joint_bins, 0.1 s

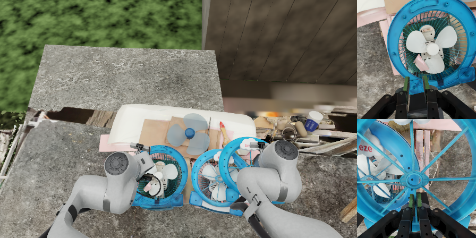R joints -6 -29 8 -161 6 133 -2, 351 -268 236, 1 1 -100, 2 -100 -1, 5. L joints -6 -39 -6 -170 -4 141 3, 332 217 241, 16 -2 -99, -15 -99 -1, 25. Camera 76 32 1209, 49 3 -87, 6 -100 0

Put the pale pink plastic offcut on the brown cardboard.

127 128 129 128 129 128 127 1 128 128 128 128 128 128 128 78
